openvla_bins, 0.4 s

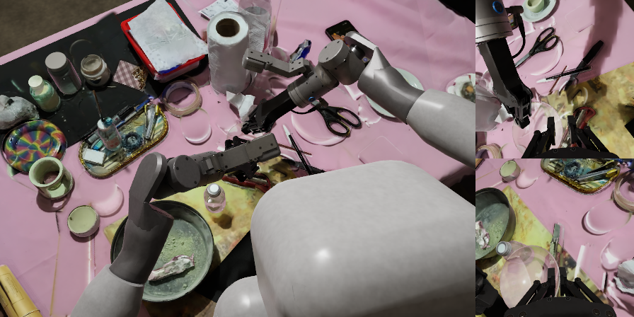R 17 -67 1011, -72 45 52, 6 -71 70, 5. L 36 -7 947, 57 -15 81, 33 94 -6, 18. Camera 1034, 0 -42 -91

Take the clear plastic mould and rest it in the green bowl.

166 114 137 128 141 155 3 131 135 125 125 128 121 160
